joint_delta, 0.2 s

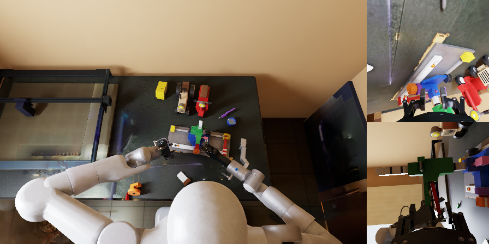R joints -2 48 -39 -106 123 12 17, 396 -44 143, 61 79 -1, -1 -1 -100, 50. L joints -82 60 108 -118 122 -34 2, 404 112 102, 40 -44 -80, 89 37 25, 26. Camera 36 52 1191, 42 0 -91, 0 -100 0

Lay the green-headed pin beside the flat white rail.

R500500500500500500500499 L464510501522493458561499
